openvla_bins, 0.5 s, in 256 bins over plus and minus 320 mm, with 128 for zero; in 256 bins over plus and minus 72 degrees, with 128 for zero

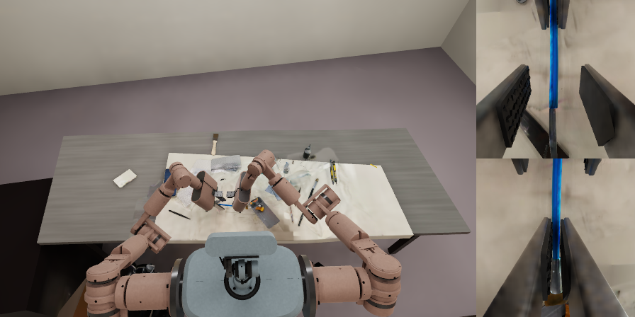R -14 216 1365, -24 54 80, 11 -81 58, 5. L -75 214 1371, 51 53 67, -12 82 -56, 39. Camera 1315, -2 -57 -82

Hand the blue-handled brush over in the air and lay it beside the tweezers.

128 128 128 128 128 128 0 128 128 129 128 128 128 0
